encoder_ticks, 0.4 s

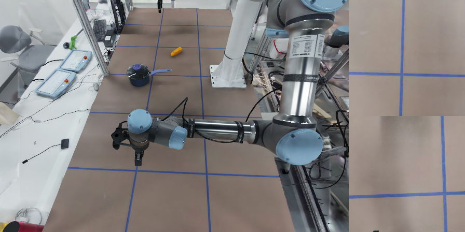R joints 80 -80 90 -88 133 18, 578 -699 200, 3 0 -100, -6 -100 0, 88. L joints -91 -91 -90 -104 -140 -12, 547 787 249, 16 -8 -98, 1 -100 9, 88. Camera 371 1123 1015, 3 -58 -81, -100 -4 -1
2964,1136,3074,1047,3560,2257,88,1016,1009,1021,864,457,1910,88

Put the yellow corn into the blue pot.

2964,1136,3074,1047,3560,2257,88,1144,822,1096,916,513,1790,88
